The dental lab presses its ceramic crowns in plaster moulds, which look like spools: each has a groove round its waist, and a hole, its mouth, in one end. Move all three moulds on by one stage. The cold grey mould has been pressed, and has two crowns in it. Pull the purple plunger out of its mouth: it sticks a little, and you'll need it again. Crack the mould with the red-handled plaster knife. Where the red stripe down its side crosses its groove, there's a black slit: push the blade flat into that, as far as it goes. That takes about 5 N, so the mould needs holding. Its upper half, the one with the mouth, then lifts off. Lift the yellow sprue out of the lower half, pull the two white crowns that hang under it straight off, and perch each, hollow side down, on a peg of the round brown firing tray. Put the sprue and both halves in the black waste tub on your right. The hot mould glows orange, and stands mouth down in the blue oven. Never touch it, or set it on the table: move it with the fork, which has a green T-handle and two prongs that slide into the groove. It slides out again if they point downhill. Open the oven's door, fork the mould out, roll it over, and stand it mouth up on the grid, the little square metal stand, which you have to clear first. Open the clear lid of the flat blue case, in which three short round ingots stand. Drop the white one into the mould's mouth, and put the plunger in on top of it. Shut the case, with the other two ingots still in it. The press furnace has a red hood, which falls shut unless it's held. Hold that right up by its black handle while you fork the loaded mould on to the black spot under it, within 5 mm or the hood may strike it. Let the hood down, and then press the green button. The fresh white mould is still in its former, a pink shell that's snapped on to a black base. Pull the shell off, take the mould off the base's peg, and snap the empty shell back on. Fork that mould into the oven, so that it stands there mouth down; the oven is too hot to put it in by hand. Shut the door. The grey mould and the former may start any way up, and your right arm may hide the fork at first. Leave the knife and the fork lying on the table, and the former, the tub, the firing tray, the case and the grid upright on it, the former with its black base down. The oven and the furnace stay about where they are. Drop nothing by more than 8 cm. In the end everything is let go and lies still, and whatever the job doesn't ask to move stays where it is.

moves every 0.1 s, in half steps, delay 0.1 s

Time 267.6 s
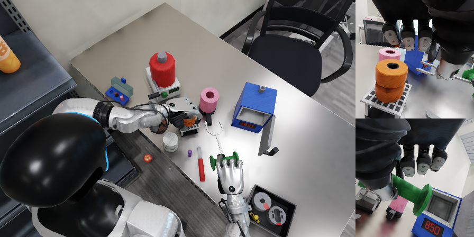C563 R536675298484569571514572432020e519650223 L513662321534586463583491555027e434633318

R505498503 L500540460521530521500
R505498503 L500556460521530521500
R504498501 L499564469518524518500
L499560482515518514500
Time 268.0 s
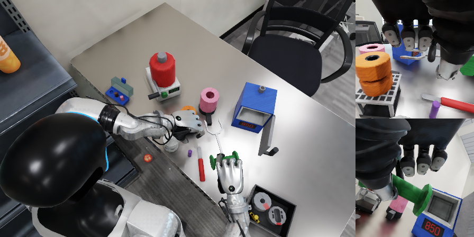C563 R536675299484569571514572433020e519650224 L513670312516594469593496537027e438632317

L498550492511510509500
L498544494506508506500
L499534496504504505500
L499528498503502503500
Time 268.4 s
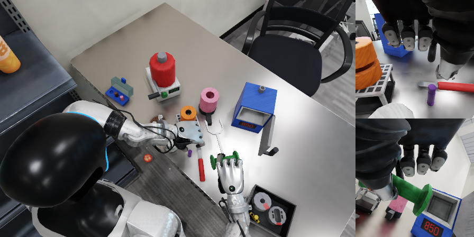C563 R537674299485569571514573433020e519650224 L513677310510596474595499531027e441634316

L500524500
L498524501501500502500
L498522501
L498522501
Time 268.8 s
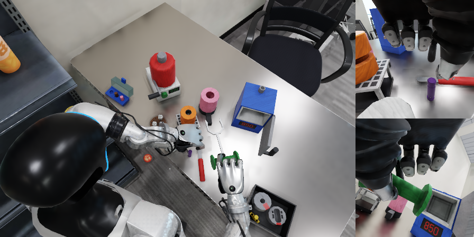C563 R537674299485569571514573433020e519650224 L513680310508597475595499530027e441635315

L499522498500500500500
L500518500
L498512501
L499506502
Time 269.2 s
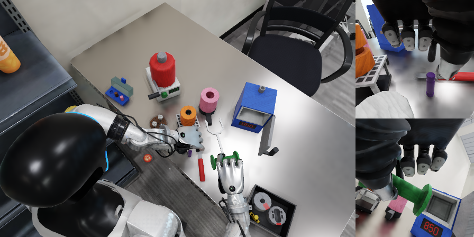C563 R537674299485569571514573433020e519650224 L514683309508597476596499529027e442636315

L498506501
L499506502
L499506502
hold
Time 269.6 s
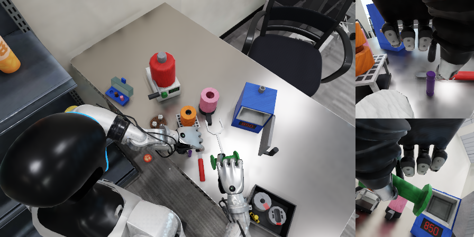C563 R537674299485569571514573433020e519650224 L513683310508597476596499529027e442636315

hold
hold
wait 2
L497506505
L496512507
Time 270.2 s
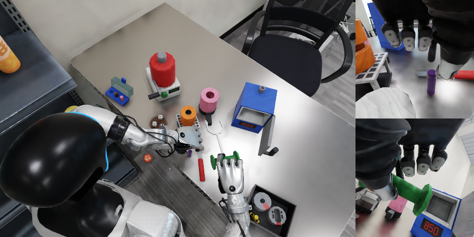C563 R537674299485569571514573433020e519650224 L513684310508597475596499530027e442637315

L496512507
L495516506
L497516503
L496516501
